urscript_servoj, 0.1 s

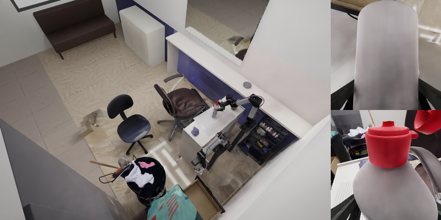R joints 16 97 41 34 -55 -15, 342 10 446, 29 93 -21, 95 -30 -5, 65. L joints 90 113 88 -71 -12 -12, -32 574 369, -20 -11 -97, 96 17 -22, 71. Camera -263 1209 2139, 45 -35 -82, -61 -79 0
servoj([0.2738, 1.6842, 0.7084, 0.5989, -0.9649, -0.2600]) # right
rq_move(69) # right
servoj([1.5623, 1.9796, 1.5392, -1.2459, -0.2075, -0.2065]) # left
rq_move(53) # left

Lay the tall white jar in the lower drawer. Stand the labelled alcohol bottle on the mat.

servoj([0.2760, 1.7211, 0.6981, 0.6991, -0.9957, -0.2729]) # right
rq_move(183) # right
servoj([1.7476, 2.1402, 1.6512, -0.9767, -0.3136, 0.0492]) # left
rq_move(171) # left
